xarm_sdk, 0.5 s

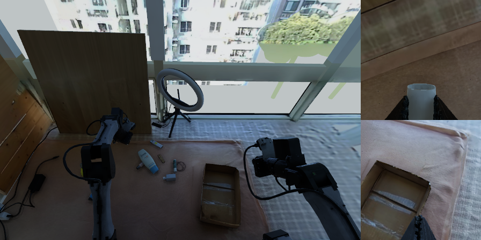R 262 -254 278, 60 15 -78, 22 -98 -2, 2. L 525 336 57, 23 -9 -97, -37 -93 0, 22. Camera -89 73 902, 68 -4 -73, -3 -100 3
right.set_servo_cartesian([262.3, -253.6, 278.3, -178.8, -38.4, 11.8])
right.set_gripper_position(21)
left.set_servo_cartesian([525.0, 336.1, 56.5, -180.0, -14.5, -21.5])
left.set_gripper_position(196)

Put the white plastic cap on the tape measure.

right.set_servo_cartesian([262.0, -253.8, 278.0, -178.8, -38.4, 11.8])
left.set_servo_cartesian([387.7, 383.2, 104.6, -180.5, -13.9, -21.5])
left.set_gripper_position(154)
